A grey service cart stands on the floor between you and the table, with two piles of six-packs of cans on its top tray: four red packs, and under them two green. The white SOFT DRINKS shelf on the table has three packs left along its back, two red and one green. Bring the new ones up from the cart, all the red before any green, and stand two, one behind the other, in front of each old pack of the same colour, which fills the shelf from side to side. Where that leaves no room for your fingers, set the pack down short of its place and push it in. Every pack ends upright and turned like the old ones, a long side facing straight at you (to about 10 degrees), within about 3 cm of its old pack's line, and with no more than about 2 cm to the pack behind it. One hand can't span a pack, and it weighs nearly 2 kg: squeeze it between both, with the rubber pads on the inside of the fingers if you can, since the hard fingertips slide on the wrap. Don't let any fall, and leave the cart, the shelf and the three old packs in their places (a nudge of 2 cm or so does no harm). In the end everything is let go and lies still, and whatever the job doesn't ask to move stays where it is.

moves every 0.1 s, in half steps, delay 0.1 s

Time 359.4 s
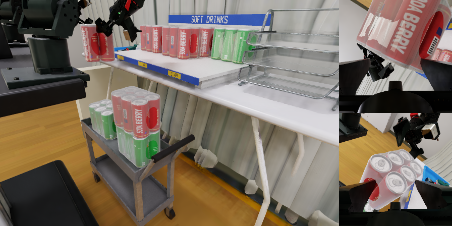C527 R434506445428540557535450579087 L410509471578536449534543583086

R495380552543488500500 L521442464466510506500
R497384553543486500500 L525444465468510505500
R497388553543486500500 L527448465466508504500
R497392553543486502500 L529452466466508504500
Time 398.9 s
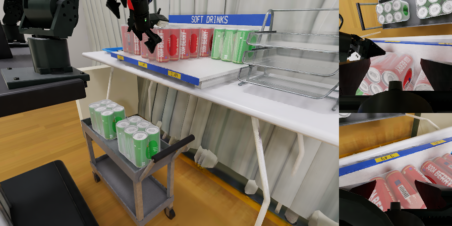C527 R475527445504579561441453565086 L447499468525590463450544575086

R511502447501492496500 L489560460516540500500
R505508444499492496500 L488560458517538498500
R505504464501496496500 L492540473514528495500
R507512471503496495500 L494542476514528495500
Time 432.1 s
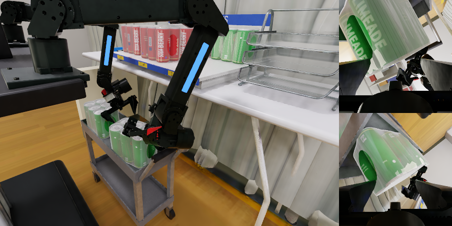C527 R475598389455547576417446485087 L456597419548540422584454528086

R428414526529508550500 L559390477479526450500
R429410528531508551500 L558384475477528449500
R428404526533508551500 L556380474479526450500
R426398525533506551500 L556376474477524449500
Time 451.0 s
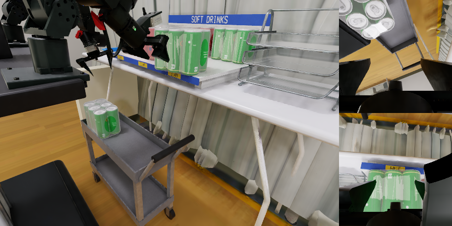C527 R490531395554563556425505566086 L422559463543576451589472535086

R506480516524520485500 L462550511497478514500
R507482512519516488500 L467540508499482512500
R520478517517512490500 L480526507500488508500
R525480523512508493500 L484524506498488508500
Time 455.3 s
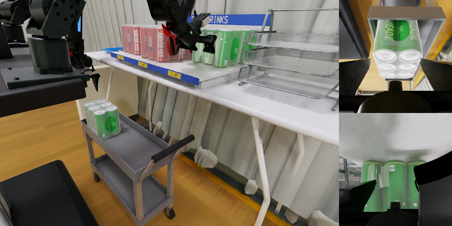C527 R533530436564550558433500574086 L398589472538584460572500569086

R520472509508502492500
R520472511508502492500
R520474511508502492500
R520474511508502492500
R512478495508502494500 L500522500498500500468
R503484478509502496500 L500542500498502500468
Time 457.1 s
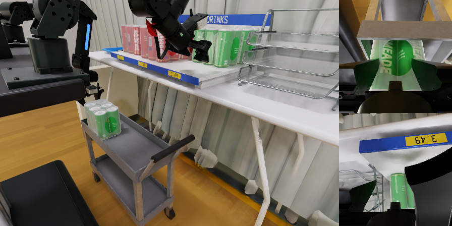C527 R522532405560558555437492577086 L402610468535585460573502568054

R490514458503486505500 L573476421482494481500
R489514460505482505500 L579476422484494482500
R495504480506486501500 L561478445486494482500
R491508479508484502500 L560480449486494482500
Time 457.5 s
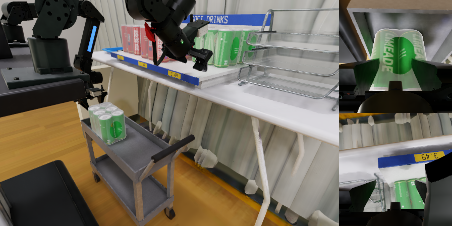C527 R519536396552561560433486573086 L411609457537583458573502569054

R484514471510478502500 L566482442489496487500
R491510477508484500500 L557482452491498487500
R484510482508480500500 L564480450489498485500
R477514476510476500500 L567482446489496485500
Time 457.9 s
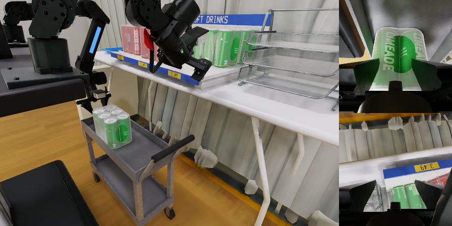C527 R516540390543561567427479565086 L418608450538582458571503570054

R482512481508482500500 L558482456491498486500
R477514486508478500500 L567480453492500484500
R471522483508474500500 L570482447491498486500
R477518486506480499500 L562480455491500486500
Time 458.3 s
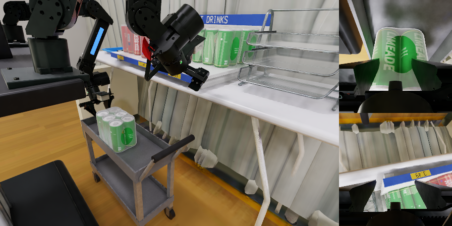C527 R511545385532559574421473555086 L424609443538583460569503572054

R470524489506478499500 L569478453492500484500
R461536484508474500500 L572480448494498484500
R470526489506480499500 L566480456494500484500
R468526494506480499500 L570476457492500482500
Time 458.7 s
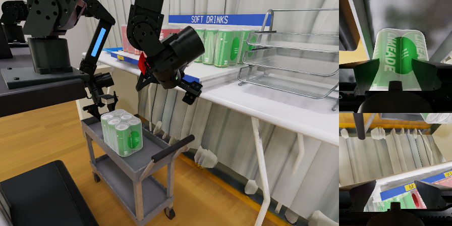C527 R504552381520557580416468544086 L432609436539583461567503574054

R460536494506478501500 L569478455492500484500
R461534492505480503500 L566478458494500484500
R457534498508478502500 L568474459493502480500
R452540501508476502500 L565476462494502482500
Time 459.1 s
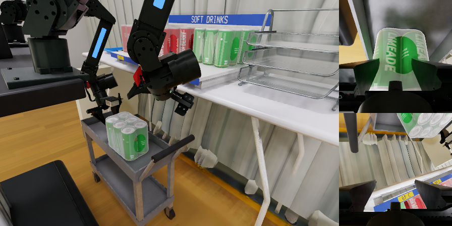C527 R498558380510556582413465535086 L437609430540583461566503575054

R456534502507480504500 L559476469494502482500
R459534509507482504500 L557476471494502482500
R455540518509480506500 L554476472494502482500
R465528516507484506500 L551476477494504482500
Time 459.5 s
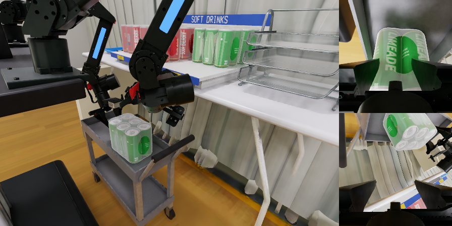C527 R488568380496554584411460521086 L442609426541583462564503577054

R470528522507486506500 L533482490497502487500
R464538530503486511500 L515492499500500492500
R469532527503488511500 L512494503501500494500
R474532531500490510500 L504486509503498497500
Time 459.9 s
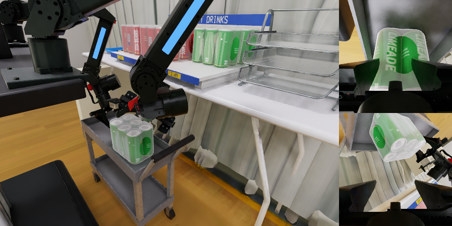C527 R481575384484552584412454512086 L443609425541583463564503577054

R470538540499490512500 L492480515504498499500
R470538540497490512500 L491480518504498499500
R479530534496494509500 L497462520506504491500
R485526529496496507500 L499442522508512483500
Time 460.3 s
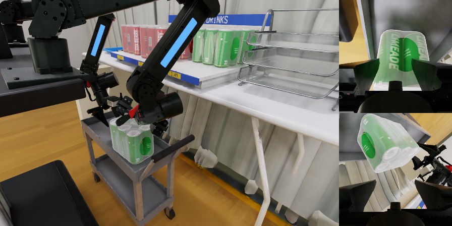C527 R474582391474551582415448506086 L439606426539585464563504577054

R491516518 L507434522511524474500
R500506508 L512436519512532468500
R506500501 L513446513510536467500
L518454509508538467500
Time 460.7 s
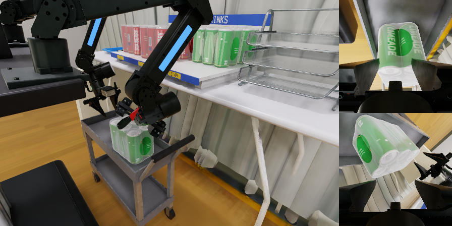C527 R472585394471552580417445505086 L438595430543582463573492568054

L519460505508538467500
L520464503508538467500
L521470499506538466500
L519472496506538466500
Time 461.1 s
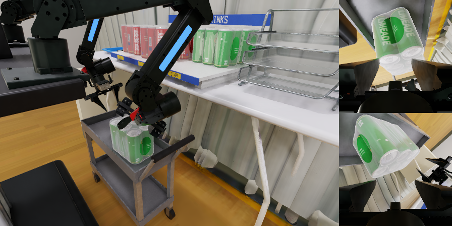C527 R472585394471552581417445505086 L440589431548576456583476550054

L520474495508536467500
L520476493508536467500
L520478493509536465500
L518480492507534465500
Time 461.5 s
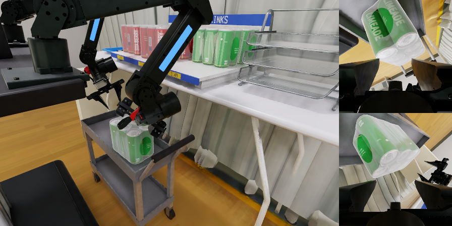C527 R473585394471552581417445505086 L443586429550569448586459529054

L516482492507534465500
L514484491506534466500
L508490492505522479500
L508490492505522479500
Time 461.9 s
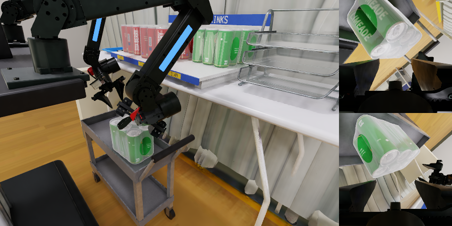C527 R473585394471552581416445505086 L446583428552562440581442510054

L511490490505526472500
L508490494503520478500
L506492493503522478500
L510492492504526474500
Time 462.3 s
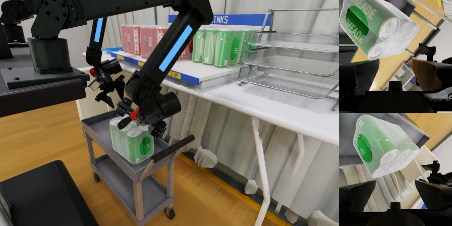C527 R473585394471552581416445505086 L447582426551558436575433499054

L508492494503520480500
L501494496500510490500
L500496498499502496500
L502496500
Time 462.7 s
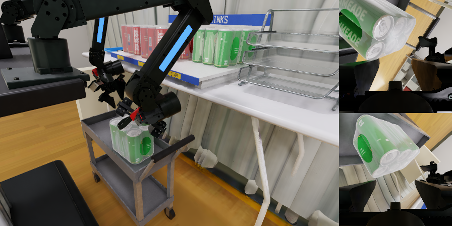C527 R473585394471552581416445505086 L448581425549554431567427490054

L504496501
L504496501
hold
hold
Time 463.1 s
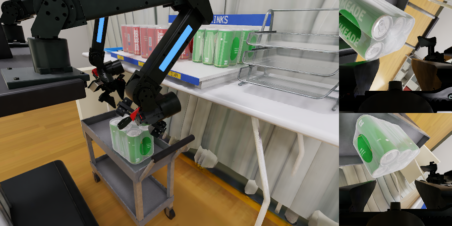C527 R473585394471552581416445505086 L448581425549554431566426490054

hold
hold
R498516500498504501500 L500516500503504497531
R494530499498506501500 L502532500506506493531
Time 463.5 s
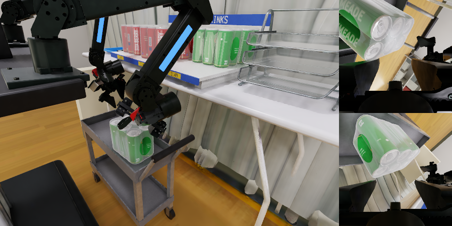C527 R473585394471552581416445505086 L448581425549553431566425490061

R490546498497508503500 L502546500510508492518
R492552500499510504500 L506554501513510491500
R494544501500508502500 L505546503510508492500
R498534501 L501538502509506496500
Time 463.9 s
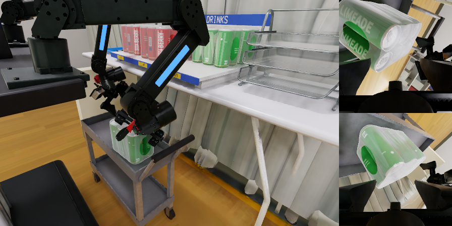C527 R471594393474553581418444510086 L449589425549553431562423484085

R497518505500502502500 L503522497504504499500
R492506506 L507512496
R489500510 L510506494
R487500509499500504500 L509504490
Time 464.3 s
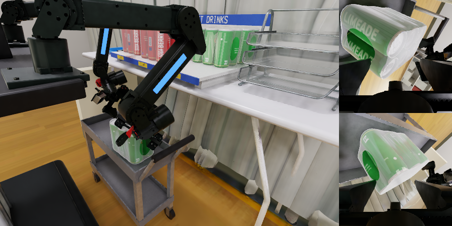C527 R470597394475553581418444511086 L450593425549554431560422482085

R480494507502496509500 L513496489498500500500
R474488506505494512500 L517490490497502497500
R464478506510490517500 L519480488494506492500
R453470507515486522500 L518474484491508487500
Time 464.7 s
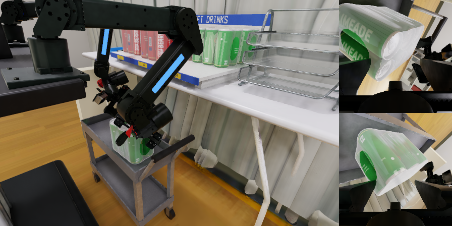C527 R469597395474553581419443511086 L452592424548553430560422482085

R462472505514484520500 L512468468486506490500
R470472505514480518500 L505464454480506491500
R475474500515470516500 L508466449481492495500
R481478495515462514500 L514468444480480499500
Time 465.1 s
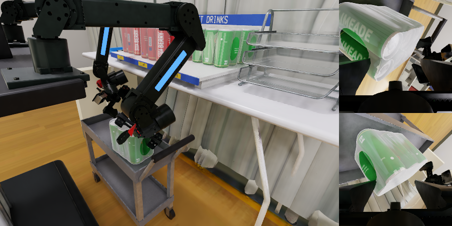C527 R470597395469552579419441507086 L452592423550553431562423486086

R479480493513462513500 L525470455484474498500
R473482491509466514500 L538472472489472495500
R468484494509478513500 L539480493486484499500
R468484496509490513500 L537488507481494502500
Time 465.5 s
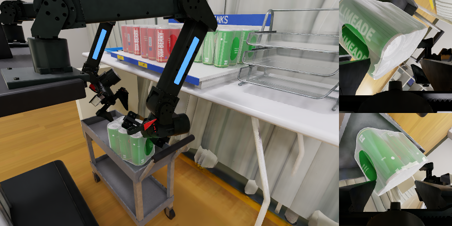C527 R473597394455552573419443490086 L451593418558553438570429505086

R469486499509496513500 L532494512476500506500
R476488498508498510500 L528498511475502508500
R480490499508498510500 L522502510474504512500
R484492500508500508500 L518504511474504514500
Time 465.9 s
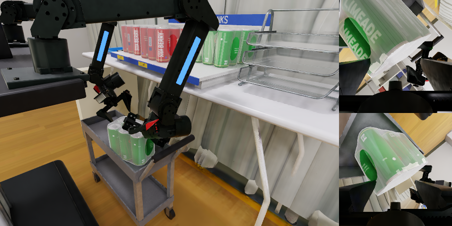C527 R474597394454551573418445487087 L452594419553548431577439517086

R486494499507500506500 L513506507474504514500
R490496500507500504500 L509508506474504514500
R480490499506498510500 L517498506485502504500
R467486500506496516500 L523490506496502493500
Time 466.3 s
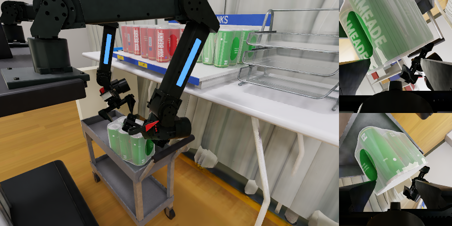C527 R474598394454550574417446485087 L452597420546539420585454526086

R457480500506496524500 L532480506502500484500
R447476497507498529500 L540474506503500478500
R440464502510498533500 L547460503501504471500
R435452505515500541500 L554444499496506464500
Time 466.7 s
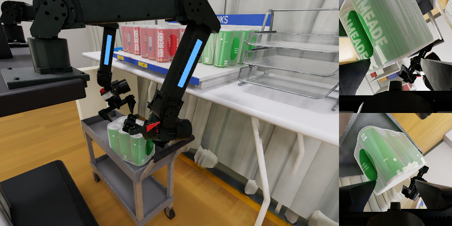C527 R474598393453548574418446483087 L452597420546538420585456528086

R430444508518500545500 L556434497495508462500
R425434511521502548500 L561422494492512457500
R423430512523502551500 L562416492490514454500
R422424514524504553500 L564410491489516452500
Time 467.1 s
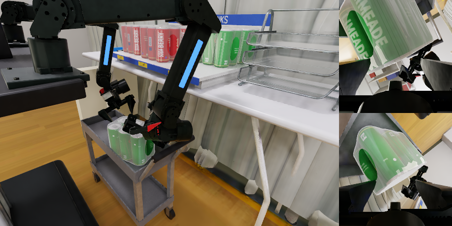C527 R474598393452547574418445482087 L452597420547538420585455529086

R422424514524504553500 L564410491489516452500
R422424514524504553500 L562412490489516454500
R422424514524504553500 L562412490489516454500
R422424514524504553500 L562412490489516454500
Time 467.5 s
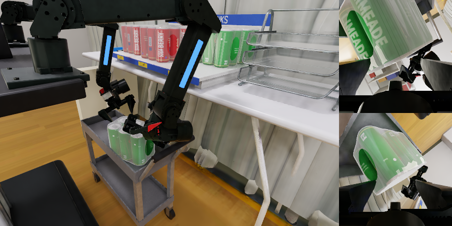C527 R474598393452547574419445482087 L452597420547538420585455529086

R422424514524504553500 L562412490489516454500
R422424514524504553500 L562412490489516454500
R422424514524504553500 L562412490489516454500
R422424514524504553500 L562412490489516454500
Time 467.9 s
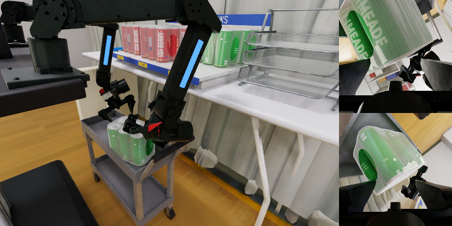C527 R474598393451547573419445481087 L452597420547538420585455529086

R422420518526506554500 L562406490487516452500
R423414520530508555500 L564398489484518449500
R423410520531508557500 L565394487484520449500
R421404522533506559500 L562388484482522448500
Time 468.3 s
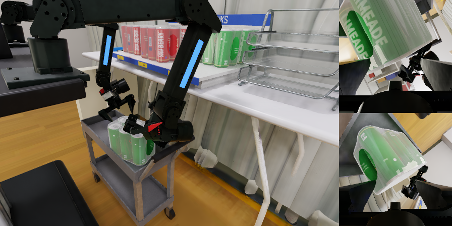C527 R474598394452547574418445482087 L453597421548537421584455530086

R417398519533506559500 L562384484482522448500
R417392519531506559500 L560380484484522449500
R419388519531506559500 L562376484484520447500
R419390519531506559500 L562378484484520447500
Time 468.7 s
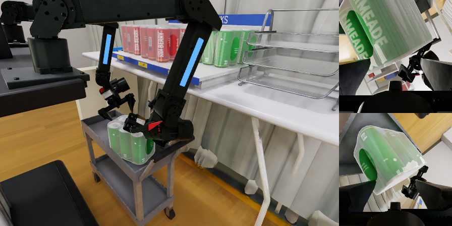C527 R474596394452547574419445481087 L453595421548537421584455530086

R417392519531506559500 L560380484486520447500
R416390517530506561500 L560380484486522449500
R418390517529506560500 L560382484488522450500
R418390517529506559500 L559382486488520448500
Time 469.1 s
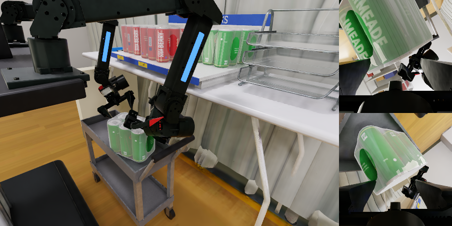C527 R475593394451547574419445481087 L453591420549536421584455531086

R418392517529506559500 L559384486488520448500
R418392517527508558500 L559386486490520448500
R420392517527508560500 L561384486490520448500
R420394517527508560500 L561386486490518448500
